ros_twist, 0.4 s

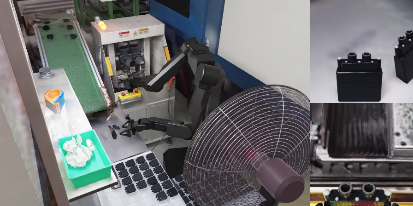R 454 -486 3, 21 -63 -74, -95 -32 0, 47. L 528 99 15, 90 -19 -40, -21 -98 0, 75. Camera 468 1565 1235, -9 -82 -56, -99 11 0

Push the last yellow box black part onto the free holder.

right_twist: {linear: {x: -0.005, y: -0.003, z: -0.002}, angular: {x: 0.00, y: 0.00, z: 0.00}}
right_gripper: {position: 0.061}
left_twist: {linear: {x: 0.093, y: -0.020, z: -0.077}, angular: {x: 0.00, y: 0.00, z: 0.00}}
left_gripper: {position: 0.076}
